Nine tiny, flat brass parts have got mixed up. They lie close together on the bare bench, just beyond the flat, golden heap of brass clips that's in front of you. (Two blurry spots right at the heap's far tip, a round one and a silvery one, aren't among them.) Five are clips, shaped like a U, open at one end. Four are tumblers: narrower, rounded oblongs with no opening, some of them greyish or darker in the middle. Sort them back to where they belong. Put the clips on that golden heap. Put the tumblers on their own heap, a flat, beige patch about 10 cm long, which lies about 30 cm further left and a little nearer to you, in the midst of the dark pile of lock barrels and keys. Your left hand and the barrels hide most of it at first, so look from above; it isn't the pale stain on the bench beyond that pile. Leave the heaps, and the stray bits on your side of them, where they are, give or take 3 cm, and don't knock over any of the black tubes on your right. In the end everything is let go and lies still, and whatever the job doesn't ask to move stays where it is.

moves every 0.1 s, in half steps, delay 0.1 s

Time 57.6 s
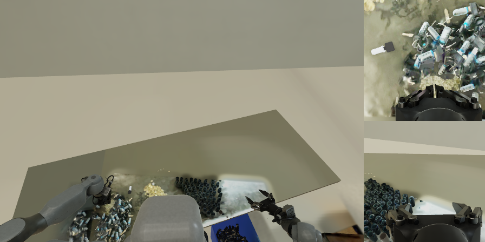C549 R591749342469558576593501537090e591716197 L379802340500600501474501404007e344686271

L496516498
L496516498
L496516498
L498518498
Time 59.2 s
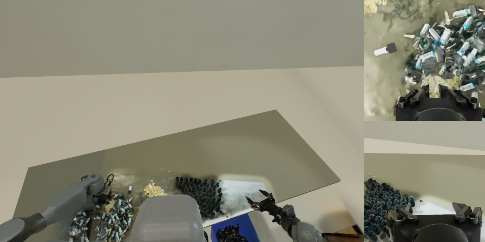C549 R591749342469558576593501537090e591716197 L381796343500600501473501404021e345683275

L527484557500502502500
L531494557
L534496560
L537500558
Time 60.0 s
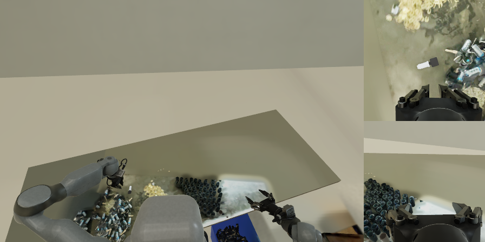C549 R591749342469558576593501537090e591716197 L397794366500600501472501404021e358674302

L550506547
L552508543
L552510541
L554510541
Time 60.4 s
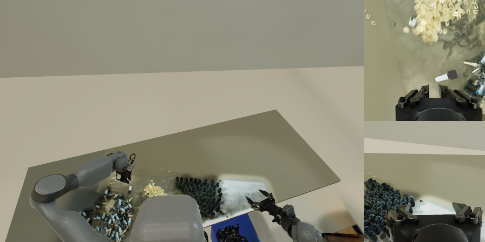C549 R591749342469558576593501537090e591716197 L408795374500600501471501404021e366675313

L554510541500502500500
L556508540
L557510538
L557510536
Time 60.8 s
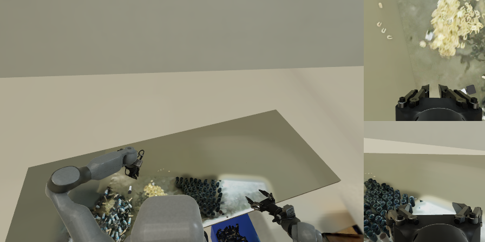C549 R591749342469558576593501537090e591716197 L420797382500600501470501404021e375677323

L557510536
L559508536
L557508534500502500500
L557510532
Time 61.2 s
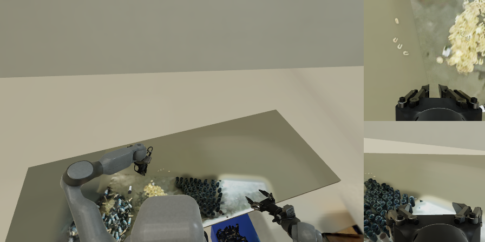C549 R591749342469558576593501537090e591716197 L432799390500600501470501405021e385680331

L557510532
L557512532
L551512529
L534510519
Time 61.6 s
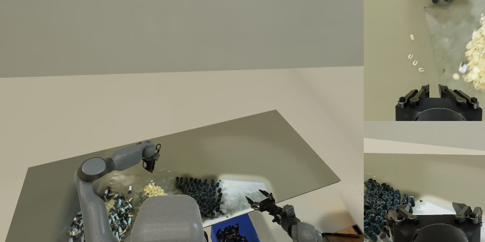C549 R591749342469558576593501537090e591716197 L443801395500600501469501405021e394682336

L525514514
L521516512
L523518508
L512510505
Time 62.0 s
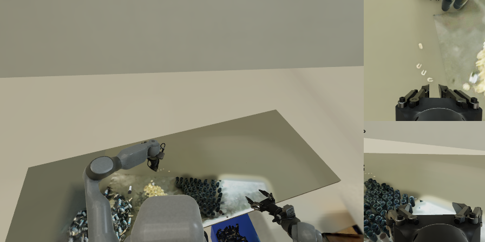C549 R591749342469558576593501537090e591716197 L449803398500600501469501405021e400686339

L506512503
L502514502
L504518500
L504516502
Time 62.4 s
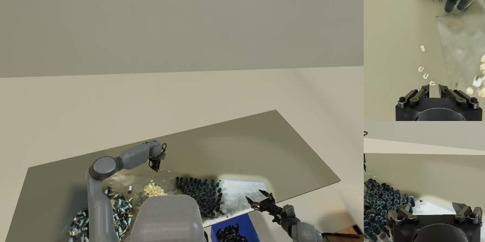C549 R591749342469558576593501537090e591716197 L450806399500600501470501405021e402688340

L502516502
L500516500e496522502
L498512500e494520499
L500506498
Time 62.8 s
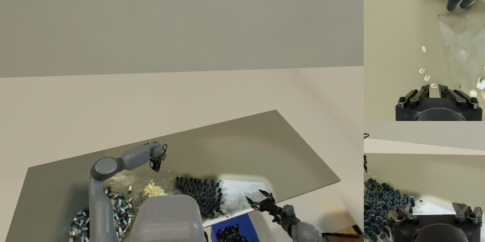C549 R591749342469558576593501537090e591716197 L451808399500600501469501405021e402690341

hold
hold
L498502498
L498502498
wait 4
L496504500500502500495
L496506500500502500495
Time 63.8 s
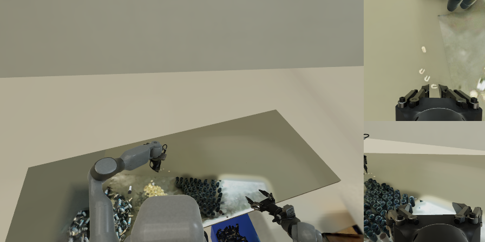C549 R591749342469558576593501537090e591716197 L451809399500600501469501405021e402691341

L496506500500500500494
L498504500500500502494
L498504500500500500494
L498504502502500500494
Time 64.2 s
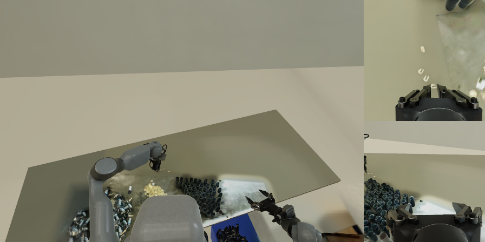C549 R591749342469558576593501537090e591716197 L450809399500600500469500405014e402691341

L498504502502500500495
L498504502502500500495
L498484504502500500495
L500464504500500500495
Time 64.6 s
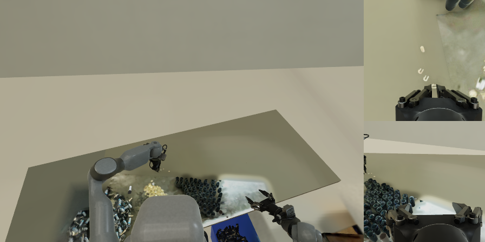C549 R591749342469558576593501537090e591716197 L450809399500600501469501405012e402691340

L500468504500500500507
L503482506
L502496502
L502496502
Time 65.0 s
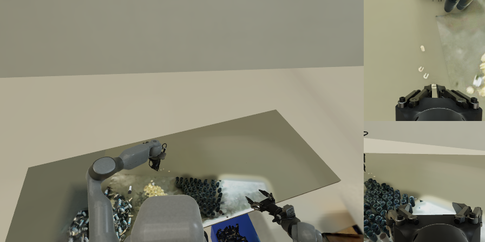C549 R591749342469558576593501537090e591716197 L450805399500600501469500405013e401689340

L502496502
L502496502
L502496502
L500496502
L500498502
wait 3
L498494482
L496490463500502500500
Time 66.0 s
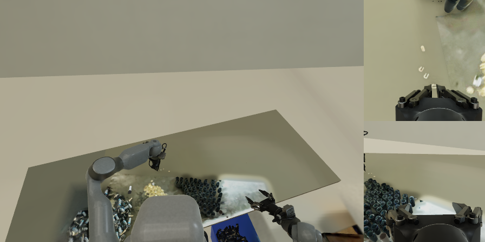C549 R591749342469558576593501537090e591716197 L450805398500600501469501405013e400688340

L497490447500506500500
L498492441500508500500
L496496439500508500500
L494496441500508500500
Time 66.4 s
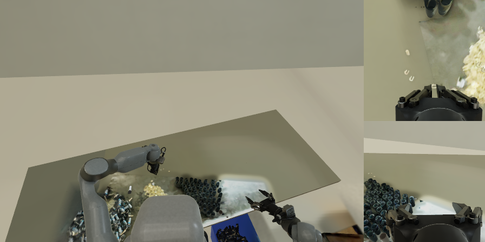C549 R591749342469558576593501537090e591716197 L449803388500600502466502406013e394684336

L494500439498508500500
L494502439498508502500
L494504441500508502500e487476487
L495506449500506500500e491476489
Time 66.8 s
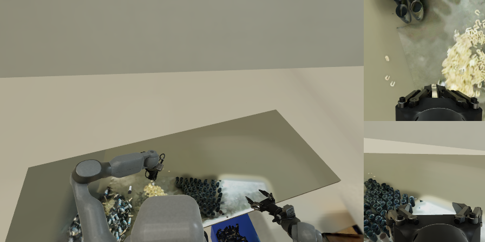C549 R591749342469558576593501537090e591716197 L448803376500600501461501408013e388681333

L494504463
L495508469500504500500
L499508474
L496508476
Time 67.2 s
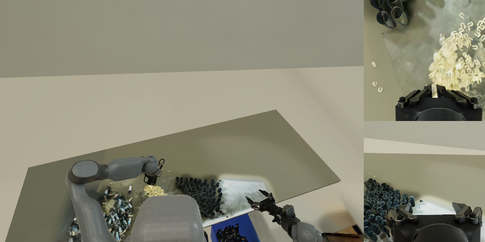C549 R591749342469558576593501537090e591716197 L447804369500600501459501409013e387678332

L498506482e508484501
L497506486e514480501
L497506490
L497510488
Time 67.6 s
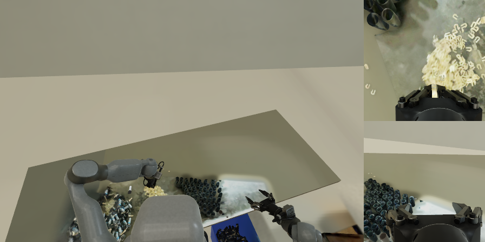C549 R591749342469558576593501537090e591716197 L446805367500600502459502409013e387677331

L497510486
L497510486e512490503
L499508492e514490503
hold
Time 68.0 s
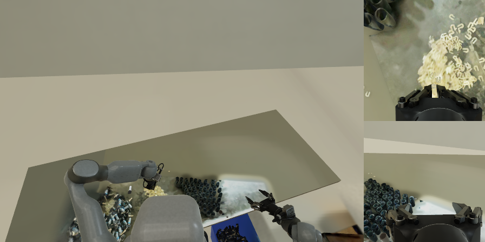C549 R591749342469558576593501537090e591716197 L446807365500600501459501409013e388676331

hold
hold
L500494502500502500514
L502488504500502500508
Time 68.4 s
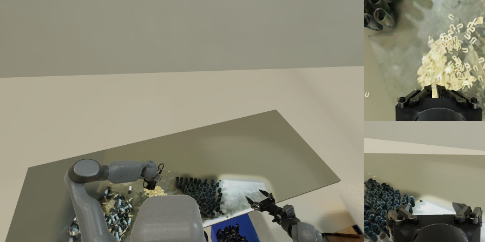C549 R591749342469558576593501537090e591716197 L446806365500600501459501409015e389675332

L504480520500502502505
L508474537e529476507
L514476558500504500500e537480512
L510484565500506500500
